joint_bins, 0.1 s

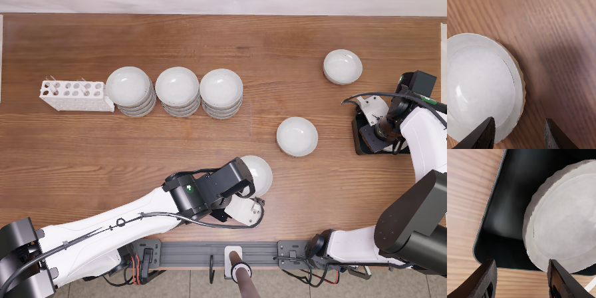R joints -25 96 65 -47 12 -49, 295 -417 87, 9 -27 -96, 40 -87 28, 37. L joints -60 83 47 -29 5 55, 143 -39 86, 12 -42 -90, -88 38 -29, 37. Camera 59 -4 785, 28 -1 -96, 1 -100 1

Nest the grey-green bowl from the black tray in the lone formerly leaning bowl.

128 128 128 128 128 128 100 128 128 128 128 128 128 100
